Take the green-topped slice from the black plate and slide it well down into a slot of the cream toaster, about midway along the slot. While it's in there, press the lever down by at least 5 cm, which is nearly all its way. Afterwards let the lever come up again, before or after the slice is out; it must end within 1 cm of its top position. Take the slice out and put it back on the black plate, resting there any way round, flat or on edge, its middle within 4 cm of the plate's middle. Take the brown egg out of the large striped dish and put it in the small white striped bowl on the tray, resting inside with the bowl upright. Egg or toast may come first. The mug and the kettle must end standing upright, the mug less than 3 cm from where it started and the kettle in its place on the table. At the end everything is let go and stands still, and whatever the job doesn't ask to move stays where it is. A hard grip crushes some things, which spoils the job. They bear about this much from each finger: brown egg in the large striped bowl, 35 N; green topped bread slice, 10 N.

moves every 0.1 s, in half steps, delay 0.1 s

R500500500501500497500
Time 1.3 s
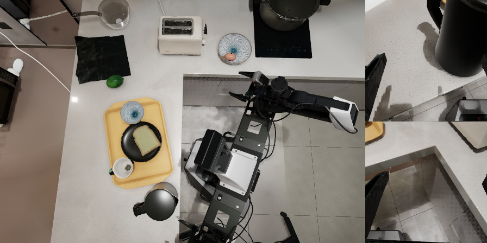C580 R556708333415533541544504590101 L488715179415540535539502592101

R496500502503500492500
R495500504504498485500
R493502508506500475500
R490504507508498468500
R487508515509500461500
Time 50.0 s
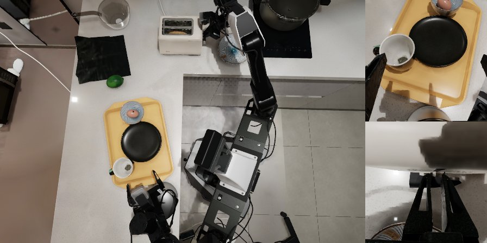C580 R526729404445583502503499600009 L459692234456550574586500551101

R494506496
R497490497
R496474495
R495462498
R495456498
R495452498
R497452497
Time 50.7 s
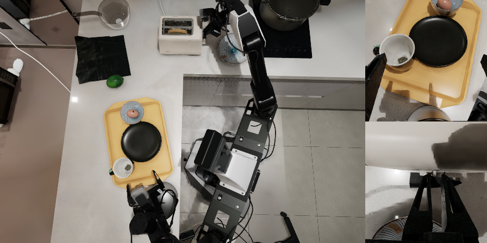C580 R526723404446584502503500600009 L459692234456550574586500551101

R497452497
R497452499
R488438497500500515534
R480424494501500528534
R468434488503500531522
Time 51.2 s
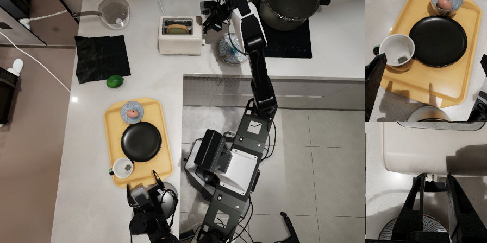C580 R523712403440580500502502600030 L459692234456550574586500551101

R459444486504502533505
R453460479503500531500
R460468479503498527500
R466472478505496522500
R480480485503498512500
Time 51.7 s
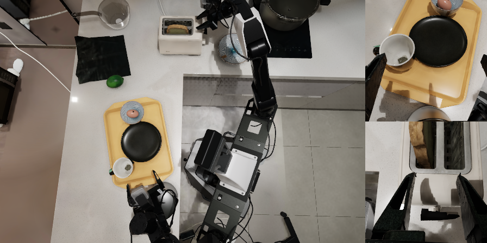C580 R515702401422563502504502600043 L459692234456550574586500551101

R483482486502498510500
R482484488500498511500
R484484488500498511500
R486486489500498511500
R486486489502498510500
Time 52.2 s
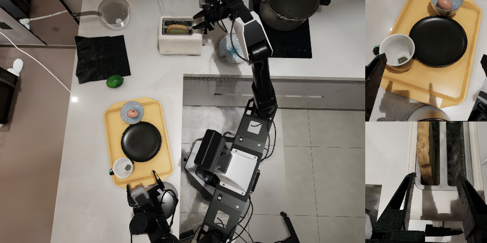C580 R511699399417556502503501600043 L459692234456550574586500551101

R486488489501498508500
R486486489501498508500
R490488491501498506500
R495492494
R498496496
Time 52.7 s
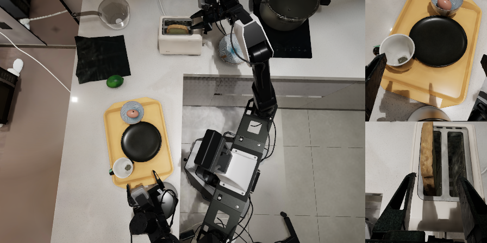C580 R508697398414551502503501600043 L459692234456550574586500551101

R500496496
R500496496
R500496496
R498496496
hold
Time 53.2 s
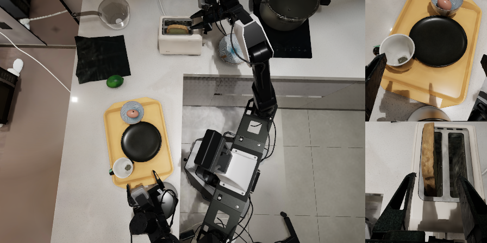C580 R508697398414550502503501600043 L459692234456550574586500551101

hold
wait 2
R482510493500500500495
R462520484500498500495
R469516485500496500490
R473518493500498500490
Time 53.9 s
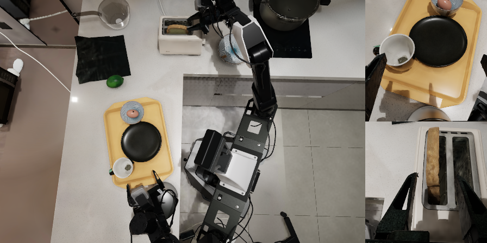C580 R504698396413550501501501600038 L459692234456550574586500551101

R470520502500502500490
R468522501500500500490
R481518502500500500493
R485514507
R486512508
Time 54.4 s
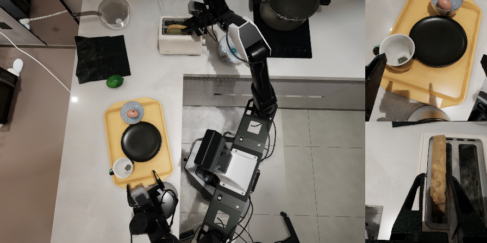C580 R498701395413550501501501600022 L459692234456550574586500551101

R484514509
R484512509
R486510508
R486510508
R486508508
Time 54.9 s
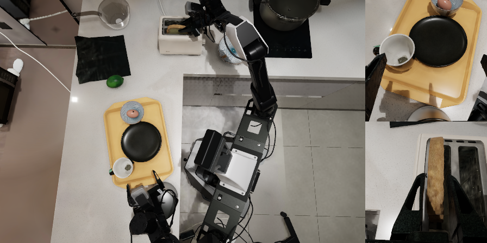C580 R495704396413550501502501600022 L459692234456550574586500551101

R490506507500500500495
R496504506500500500495
R500502504502500499490
R500502504502500499491
R500500504502500499493
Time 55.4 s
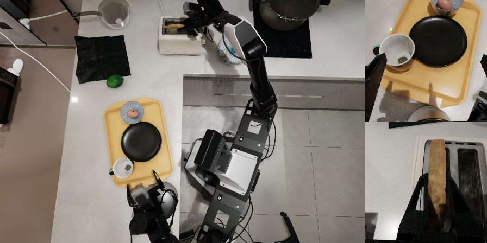C580 R493705397413550501501501600014 L459692234456550574586500551101

R500500504
hold
hold
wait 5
R500466500
R500430500
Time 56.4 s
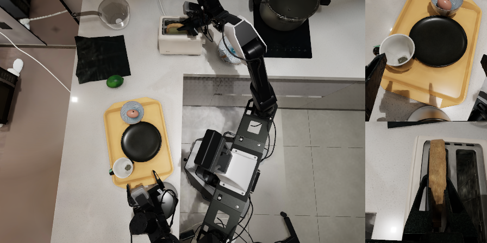C580 R493704397414550501501501600009 L459692234456550574586500551101

R498404501
R496390502504498505500
R498392501504498505500
R501398502
R501434502
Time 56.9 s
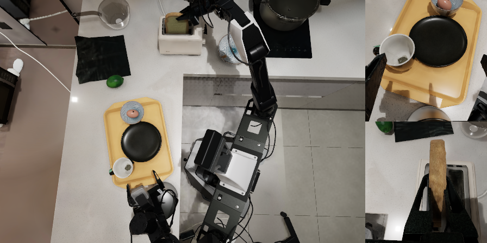C580 R493685397414550499501503600009 L459692234456550574586500551101

R499470503
hold
hold
hold
hold
